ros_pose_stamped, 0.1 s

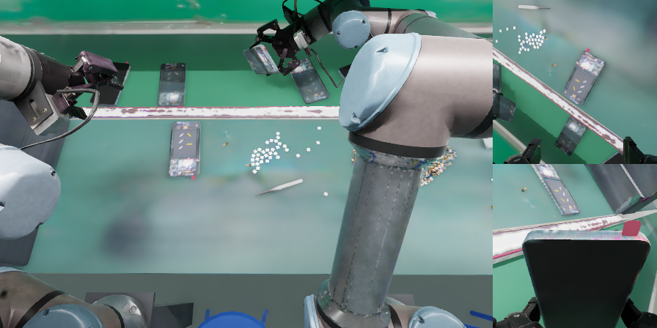R 718 -28 112, -10 79 -60, 50 56 66, 87. L 408 276 336, 41 -20 -89, -43 81 -39, 87. Camera 73 0 780, 42 1 -91, 1 -100 -1
right_pose: {position: {x: 0.7183, y: -0.0284, z: 0.1124}, orientation: {x: -0.210, y: -0.870, z: -0.418, w: 0.157}}
right_gripper: {position: 0.0868}
left_pose: {position: {x: 0.4083, y: 0.2764, z: 0.3359}, orientation: {x: -0.261, y: 0.936, z: -0.157, w: 0.177}}
left_gripper: {position: 0.0872}

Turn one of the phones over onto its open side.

right_pose: {position: {x: 0.7154, y: -0.0446, z: 0.1185}, orientation: {x: -0.221, y: -0.819, z: -0.479, w: 0.228}}
right_gripper: {position: 0.0696}
left_pose: {position: {x: 0.4114, y: 0.2667, z: 0.3230}, orientation: {x: -0.285, y: 0.928, z: -0.172, w: 0.166}}
